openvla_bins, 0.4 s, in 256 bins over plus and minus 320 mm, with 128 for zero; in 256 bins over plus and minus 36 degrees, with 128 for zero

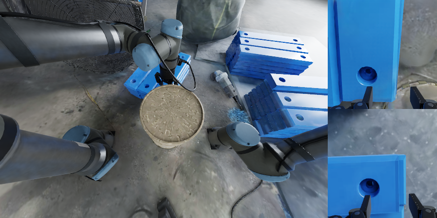R 1130 -153 495, 1 42 91, 100 7 -4, 55. L 14 -128 578, -2 45 89, 89 41 -18, 54. Camera 630, 1 -42 -91

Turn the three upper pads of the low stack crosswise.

128 127 126 128 128 128 158 127 128 129 128 128 129 158
